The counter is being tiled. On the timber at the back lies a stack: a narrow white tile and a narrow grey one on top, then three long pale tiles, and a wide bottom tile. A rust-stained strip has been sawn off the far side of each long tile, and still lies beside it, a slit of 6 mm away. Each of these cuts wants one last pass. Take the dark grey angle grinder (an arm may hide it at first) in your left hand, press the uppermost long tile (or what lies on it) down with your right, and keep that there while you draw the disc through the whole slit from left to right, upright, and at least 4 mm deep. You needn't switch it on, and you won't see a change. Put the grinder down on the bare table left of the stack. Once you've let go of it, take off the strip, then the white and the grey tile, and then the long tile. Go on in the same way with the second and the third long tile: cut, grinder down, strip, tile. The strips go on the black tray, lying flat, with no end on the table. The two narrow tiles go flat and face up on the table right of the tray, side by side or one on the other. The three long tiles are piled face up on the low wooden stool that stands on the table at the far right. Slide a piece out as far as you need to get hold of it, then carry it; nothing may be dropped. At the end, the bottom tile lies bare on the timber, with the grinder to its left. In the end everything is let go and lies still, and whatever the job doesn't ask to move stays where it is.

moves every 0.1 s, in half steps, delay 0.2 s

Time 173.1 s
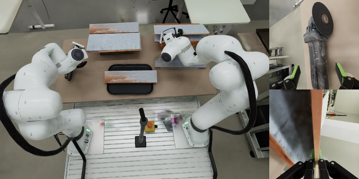C565 R584721473545529585500405532010e597631334 L375744424453579541586551499087e402630300

R499494502
R499500502
R499504502
R500504500
hold
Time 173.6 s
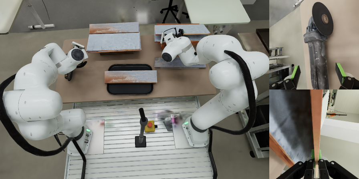C565 R585722473545528584500405532010e597631334 L375744424453579541586551499087e402630300

hold
R500496500
R500496500
R500496500
R500496500
R500496500
R500496500
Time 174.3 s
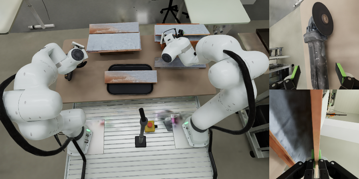C565 R585723473545528585500405531010e597631335 L375744424453579540586551499087e402630300

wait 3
R500496500498500499491 L495508504
R501496502 L492516509
R501500502490500501522 L479538521500498500500
R501504502484500501522 L471552531
R501506502484500501522 L473550530502498499500
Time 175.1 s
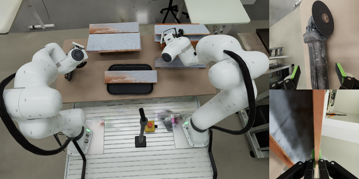C565 R585722473546528585499405531010e597631335 L374745424453579540586552500087e402630302

R502514501475500501522 L482536524
R501526498465500500513 L484524517
R501522496459500501510 L483528515
R500518494460500499500 L482532518
R500518485465500500505 L487522514499500498460
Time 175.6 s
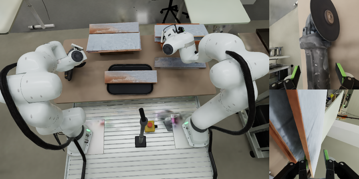C565 R585724473545543578499413549041e598631334 L368755430452578540586552501087e398631317

R499514482471500502500 L492512509500500500460
R499508475482500501500 L497504503500500500460
R500502469488500501500 L500502500500500500460
R499480461492500500500 L500500500499500498460
R498460457494500500500 L504502499499502498460
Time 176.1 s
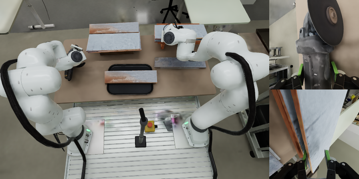C565 R586726469546562563499429571046e600631332 L365760433452578540586552502064e396632324

R490448457494496502500 L504500499499502498460
R480456458495494504500 L504500499499502498460
R484478473497496503500 L504500499
R463498481497490505490 L502470499500504500490
R440512486496482507490 L499440502500506500490
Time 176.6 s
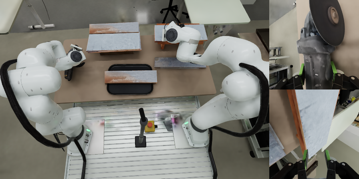C565 R584715460544564563497431573046e606629321 L365760433452578540586551502062e396632324

R435508485496480509485 L493412504502506501490
R448506486496484507493 L478398510505506505490
R454512490496484507494 L481410507504506505490
R447510490496484507493 L488418510501508502490
R444508487496482509493 L488412516501508504490
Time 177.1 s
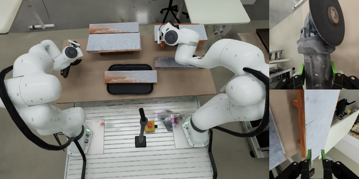C565 R571712457532567567490432572029e608629317 L364747433455579542586551495062e399630313

R453508486496484507494 L486418516503506503490
R448510486496482507489 L488430532499512502490
R434508488494480510489 L493438550494520502490
R425508484495478512489 L493432562494520500490
R430508487494478510490 L491434565494520502490
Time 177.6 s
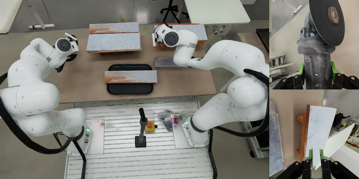C565 R559712455519569570483432571022e609629317 L363734435458579544584552487062e399630304

R430512489494476510494 L495442564492522502490
R427518494494478510492 L496446568492524500490
R429520499496480509500 L494444568492524500490
R427522508496482507500 L494440568492524500490
R429526512496482507500 L496442566492524500490
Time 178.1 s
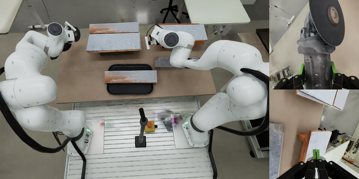C565 R539712451497571570474432568003e608629319 L364722452469583545578550462062e395630313

R429528514496482507500 L498450565494526500490
R430528511496482509500 L499456563498526501490
R430526511496482509500 L503468555502530501490
R429526512496482509500 L510478549507532502490
R429528514496482507500 L513486546513534501490
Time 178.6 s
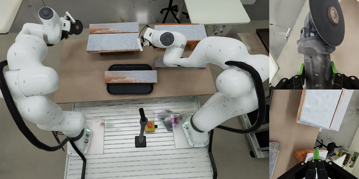C565 R520717454481572567467431565001e600630328 L364715467479586546565547440062e394632324

R429526514498482507500 L511488547515536500490
R431526513498482507500 L511488547515538500490
R431526513496482509500 L513486546515536500490
R441526513496486507500 L516486548515536500490
R451526510497488505500 L516486548515536500490
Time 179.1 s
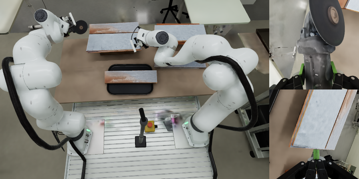C565 R502722456466571561461430560001e590633337 L368717478495582556541553426062e394634331

R471528508499492502500 L514486548515538500490
R486530508 L514484548515536500490
R495522504 L509478533510520497490
R499516502 L508476529510518497490
R502516501 L510478526510522499490
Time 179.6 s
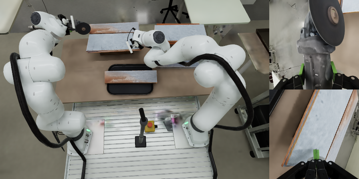C565 R493727458459571557458430557001e583636343 L372719488513577562515560422062e394638340

R502520501 L509480533510522497490
R501518502 L505480524506512500490
R501512502 L505476519506510498490
R502512501 L507472517508512498490
R501512502 L505476519508512498490
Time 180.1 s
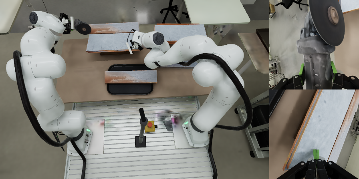C565 R493729458459571557458430557001e582637344 L374721493522575562503563423062e393640345

R501514502 L504480522508512498490
R501512502 L507478519506510498490
R502512501 L504474515505506496490
R502514501 L501472512506504498490
R502514501 L502474508506504498490
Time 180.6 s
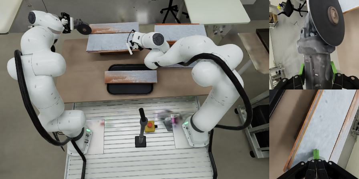C565 R493731458459571557458430557001e581637344 L375721496529573562494566425062e392642348

R501512502 L502476508
R501508502 L500474508
R502508501 L502474508
R502508501 L502474506
R502510501 L502474506
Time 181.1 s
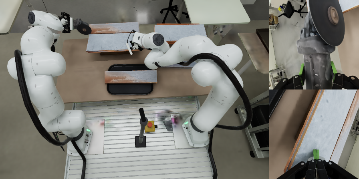C565 R493731458459571557458430557001e581637344 L376721496530573562493566426062e391642349

R501508502 L501480502
R502508501 L500492500
R502508499
R502508499
R502508499
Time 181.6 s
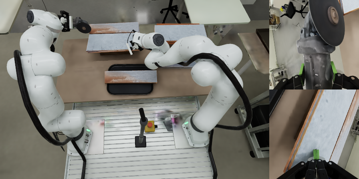C565 R493731458459571557458429557001e581637344 L376718497530571563493568427062e391642348

R502508499
R502508499
R502508499
R502508499
R502508499 L499508502501498498490
R502508499 L497516503503496495490
R502508499 L496524501
R502508499 L498524501
R502508499 L506516500
R502508499 L511512501
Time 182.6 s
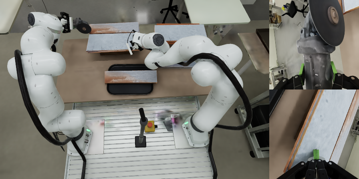C565 R493731458459571557459429557001e581637344 L375721497531570564496569427062e391643349

R502508499 L521508500
R502508499 L529504500
R502508499 L537500500
R502508499 L541500499
R502508499 L543502498
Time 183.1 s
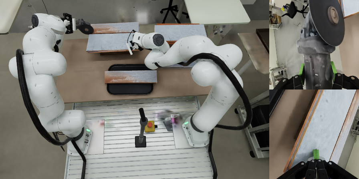C565 R493731458459571557459429557001e581637344 L380724498531570565496569427062e392643350

R502508499 L548502499
R502508499 L560502500e505496495
R502508499 L568502499e505496495
R502508499 L570500499
R502508499 L539500497
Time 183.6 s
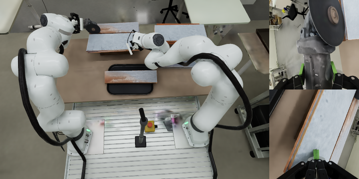C565 R493731458459571557459429557001e581637344 L394724498531570565496569428062e395642349

R502508499 L541500499
R502508499 L549502498
R502508499 L573500500
R502508499 L552502500
R502508499 L538502502
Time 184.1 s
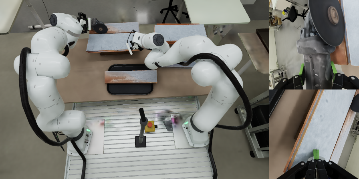C565 R493731458459571557459429557001e581637344 L406724499531570564496569427062e397642349

R502508499 L542502503
R502508499 L574502504
R502508499 L559500504
R502508499 L543502504
R502508499 L544502502
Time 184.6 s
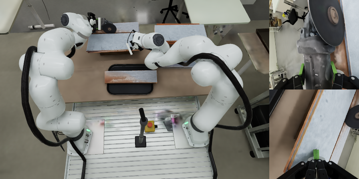C565 R493731458459571557459429557001e581637344 L424724499532570564497569427062e402643349

R502508499 L573502502
R502508499 L559502504
R502508499 L543502506
R502508499 L500500500500500500490
R502508499 L500500500500500500490
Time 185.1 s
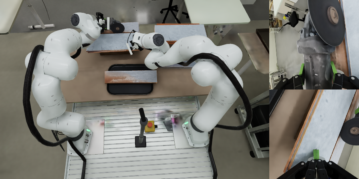C565 R493731458459571557459429557001e581637344 L438724499532570564498568427062e406644351

R502508499 L487506498
R502508499 L491504498
R502508499 L504498501
R502508499 L504498501
R502508499 L498474501
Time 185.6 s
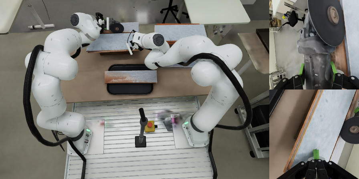C565 R493731458459571557459429557001e581637344 L437724499532570564498568427062e405644351

R502508499 L496450499
R502508499 L472448497
R502508499 L449472496
R502508499 L427504498
R502508499 L429506497
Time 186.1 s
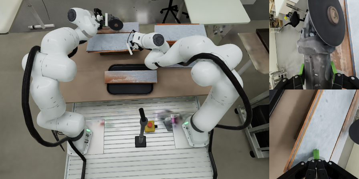C565 R493731458459571557459429557001e581637344 L436716499532569564498569427062e405642348

R502508499 L437496497
R502508499 L436494495
R502508499 L432500496
R502508499 L431502497501502502490
R502508499 L434498496
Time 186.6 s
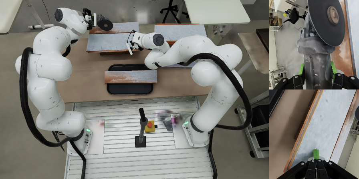C565 R493731458459571557459429557001e581637344 L415716499531570564498568427062e400641346

R502508499 L434496496
R502508499 L433498498
R502508499 L433500498
R502508499 L434498500
R502508499 L440498500
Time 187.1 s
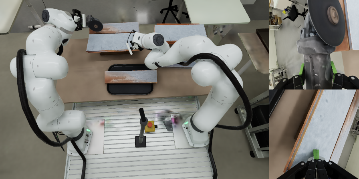C565 R493731458459571557459429557001e581637344 L398716498531570564497568427062e396641346

R502508499 L451498502
R502508499 L463500502501502502490
R502508499 L471500502
R502508499 L475500501
R502508499 L479500500
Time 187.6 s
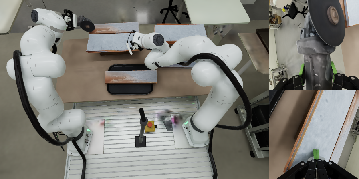C565 R493731458459571557459429557001e581637344 L382716498531570564496568427062e392641347

R502508499 L488500501
R502508499 L494504502
R502508499 L494508502
R502508499 L490512501
R502508499 L488512501
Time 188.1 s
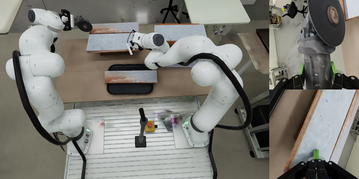C565 R493731458459571557459429557001e581637344 L378716498531570564495568427062e391641347

R502508499 L492508502e484502502
R502508499 L498504501e485502500
R502508499 L498500501
R502508499
R502508499
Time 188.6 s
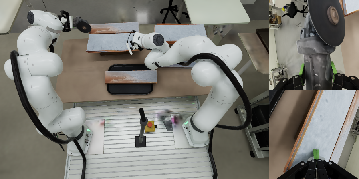C565 R493731458459571557459429557001e581637344 L376718498531570564495569427062e388642348

R502508499
R502508499
R502508499
R502508499
R502508499
R502508499
R502508499
R502508499
R502508499
R502508499 L500504500
R502508499 L498508499502500499490
R502508499 L495516497504498499490
R502508499 L493520498
R502508499 L498522501
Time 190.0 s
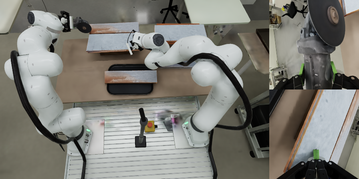C565 R493731458459571557459429557001e581637344 L376719497531570564496569427062e388642348

R502508499 L503518503
R502508499 L514508504
R502508499 L525504501
R502508499 L535500500
R502508499 L537500500
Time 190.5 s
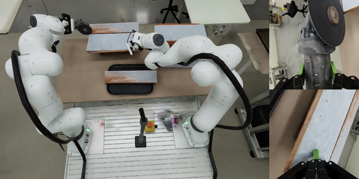C565 R493731458459571557459429557001e581637344 L377724497531569565496569428062e388643349

R502508499 L550498500e500496494
R502508499 L565500500e505496495
R502508499 L546500500
R502508499 L544500500
R502508499 L548500501
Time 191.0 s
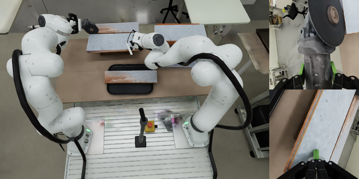C565 R493731458459571557459429557001e581637344 L390724498531569565496570428062e390642348

R502508499 L573500502
R502508499 L554500499
R502508499 L540500501
R502508499 L544502500
R502508499 L573500502
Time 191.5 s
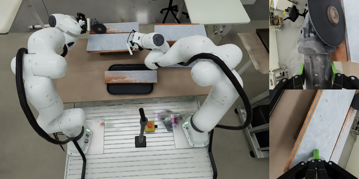C565 R493731458459571557459429557001e581637344 L404724498531569566497570428062e394642348

R502508499 L559500502
R502508499 L542504501
R502508499 L540504503
R502508499 L569502503
R502508499 L559502504
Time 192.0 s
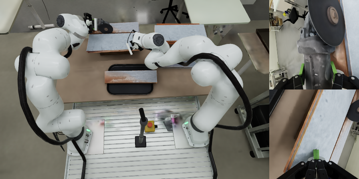C565 R493731458459571557459429557001e581637344 L417724498531569565497569428062e397642349

R502508499 L549504503
R502508499 L545504504
R502508499 L572500505
R502508499 L559500504
R502508499 L547502503
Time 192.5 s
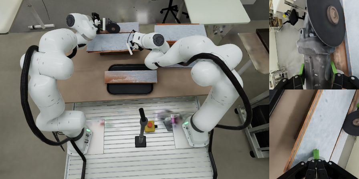C565 R493731458459571557459429557001e581637344 L432724499531569565497569428062e402644350

R502508499 L547504503
R502508499 L572500505
R502508499 L559500504
R500508500 L549504503
R500508500 L547504505
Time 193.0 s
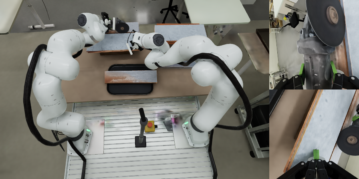C565 R493731458459571557459429557001e581637344 L449724499531569565497569428062e408646352

R500508500 L573500506
R502508499 L557502505
R502508499 L545502504
R502508499 L543502504
R502508499 L549500505
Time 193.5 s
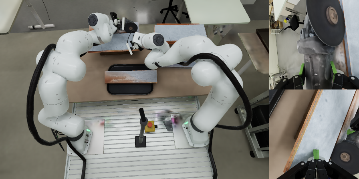C565 R493731458459571557459429557001e581637344 L463724499531569565497569428062e414648353

R502508499 L551500504
R502508499 L533502505
R502508499 L531500506
R502508499 L533500505
R502508499 L516500504
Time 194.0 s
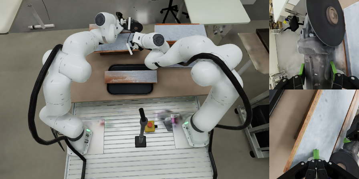C565 R493731458459571557459429557001e581637344 L474724500531569565497569428062e420651354

R502508499 L508500506
R502508499 L511500503
R502508499 L518500503
R502508499 L518500503
R502508499 L512500505
